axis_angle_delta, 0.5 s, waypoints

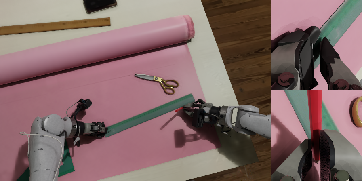R 446 -124 38, 52 74 -43, 85 -39 36, 7. L 462 222 13, -18 -72 -67, -19 -65 74, 0. Camera 284 147 1100, 27 -9 -96, -30 -95 0

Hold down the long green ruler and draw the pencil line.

right position: 0.2 -2.0 0.0; rotation: -0.73 -0.14 -0.67 0.2; gripper: 0.0
left position: -0.5 0.2 -0.7; rotation: 0.75 0.65 -0.14 1.1
